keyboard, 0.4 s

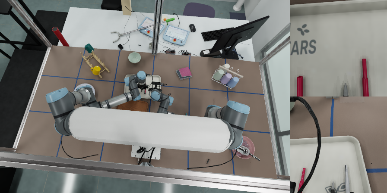R 109 1563 660, 6 82 57, 99 0 -10, 19. L -24 1621 684, 0 100 0, 100 0 -9, 9. Camera 1650, 0 94 35, 100 -1 0

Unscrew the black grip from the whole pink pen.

R> d3 r1 s1 L> f4 x9
